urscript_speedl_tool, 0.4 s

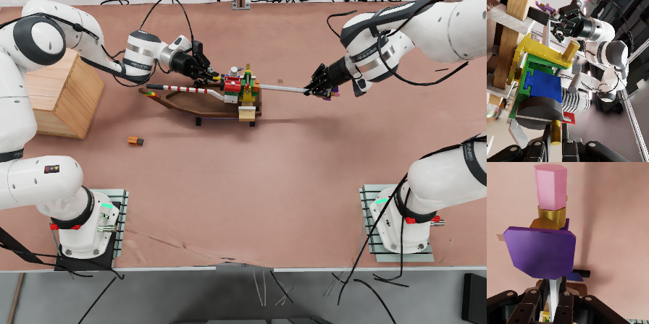R 230 888 633, -63 78 3, -1 3 -100, 17. L -100 829 648, 80 -21 -56, 9 -88 46, 16. Camera 1027, 0 93 37, 100 0 0

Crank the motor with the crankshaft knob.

speedl(in_tool([0.001, 0.000, 0.000, 0.00, 0.00, -0.01]), a=5) # right
rq_move(254) # right
speedl(in_tool([-0.001, -0.001, 0.001, 0.00, 0.01, 0.00]), a=5) # left
rq_move(255) # left
